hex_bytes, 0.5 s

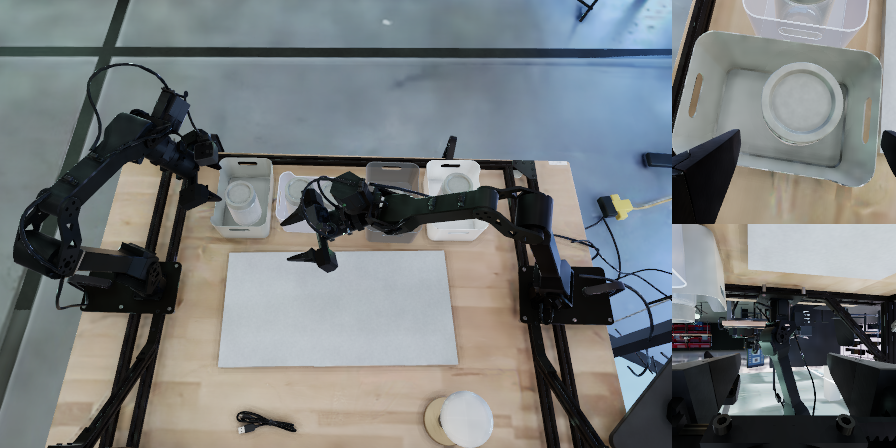R -102 865 373, -91 36 -20, 22 0 -98, 80. L -269 853 512, 50 87 6, 13 0 -99, 80. Camera 1019, 0 90 43, 100 0 0

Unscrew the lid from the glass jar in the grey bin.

7FC8017FF80080080000080A804AB77E4824832000
